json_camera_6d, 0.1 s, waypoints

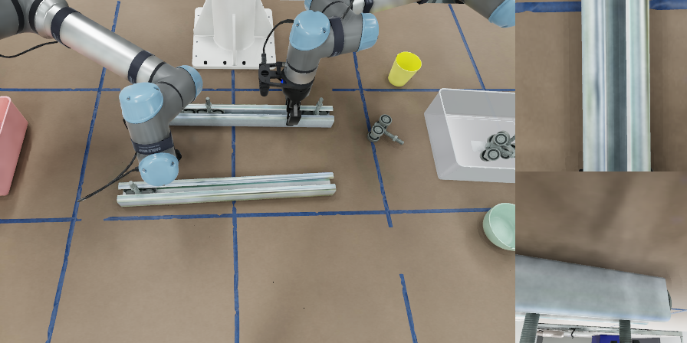R -293 -182 891, -32 -58 75, -94 30 -17, 17. L 91 -163 953, -5 42 91, -2 -91 42, 54. Camera 814, 5 -42 -91
{"right": {"position": [-0.293, -0.182, 0.891], "rotation": [0.122, 0.758, 0.641, -0.939, 0.297, -0.173], "gripper": 0.017}, "left": {"position": [0.091, -0.163, 0.953], "rotation": [-0.998, -0.007, -0.055, -0.017, -0.909, 0.416], "gripper": 0.054}}

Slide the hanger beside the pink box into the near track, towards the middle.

{"right": {"position": [-0.281, -0.182, 0.892], "rotation": [0.124, 0.758, 0.640, -0.939, 0.298, -0.170], "gripper": 0.000}, "left": {"position": [0.091, -0.163, 0.954], "rotation": [-0.999, -0.013, -0.048, -0.008, -0.909, 0.416], "gripper": 0.014}}
